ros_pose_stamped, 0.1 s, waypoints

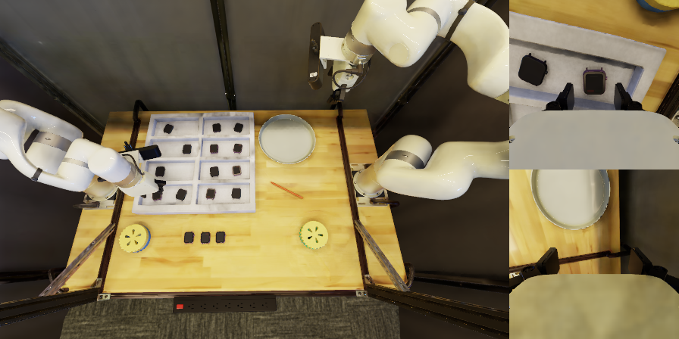R 217 -324 323, 18 1 -98, 98 -11 18, 89. L -42 312 68, 0 0 -100, -21 98 0, 54. Camera -284 -73 886, 37 0 -93, -1 -100 0
right_pose: {position: {x: 0.2168, y: -0.3244, z: 0.3227}, orientation: {x: 0.743, y: 0.663, z: 0.071, w: 0.056}}
right_gripper: {position: 0.0888}
left_pose: {position: {x: -0.0420, y: 0.3121, z: 0.0683}, orientation: {x: 0.103, y: -0.995, z: 0.002, w: 0.001}}
left_gripper: {position: 0.0538}

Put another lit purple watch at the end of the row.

left_pose: {position: {x: -0.0400, y: 0.3121, z: 0.0443}, orientation: {x: 0.104, y: -0.995, z: 0.002, w: 0.001}}
left_gripper: {position: 0.0540}
